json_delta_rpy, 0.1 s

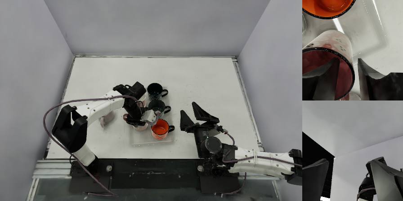R 189 -147 281, 100 8 4, 0 46 -89, 68. L 204 79 102, -21 -39 -90, -93 37 5, 29. Camera -175 8 962, 51 1 -86, 0 -100 -1

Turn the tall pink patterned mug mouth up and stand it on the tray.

{"left": {"position": {"x": 0.1, "y": 1.0, "z": 9.4}, "rotation": {"roll": 0.0, "pitch": -0.1, "yaw": 0.2}, "grip": 0.36}}
